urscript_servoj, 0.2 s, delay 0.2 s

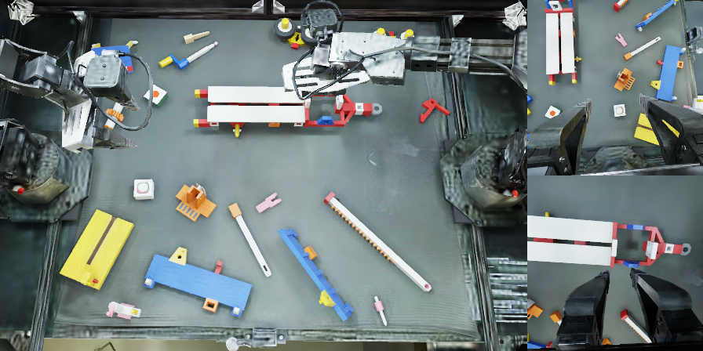R joints -14 4 12 -15 67 75, 134 -97 148, 26 6 -96, 13 -99 -2, 24. L joints -2 -46 36 1 62 -3, -1 224 266, -1 -60 -80, -100 0 1, 60. Camera -362 5 993, 35 0 -93, 1 -100 0
servoj([-0.2380, 0.0701, 0.2150, -0.2600, 1.1673, 1.3113]) # right
rq_move(151) # right
servoj([-0.0345, -0.8029, 0.6224, 0.0250, 1.0823, -0.0547]) # left
rq_move(0) # left

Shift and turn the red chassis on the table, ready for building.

servoj([-0.2731, 0.1365, 0.1729, -0.2577, 1.1751, 1.3836]) # right
rq_move(152) # right
